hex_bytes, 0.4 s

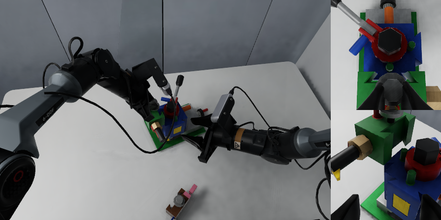R 72 569 313, -80 42 43, 47 -1 88, 53. L -38 519 368, 46 86 20, 41 -1 -91, 17. Camera 710, 0 83 55, 100 0 0

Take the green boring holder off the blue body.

8008008008008008007526D861776B90183262FFFF
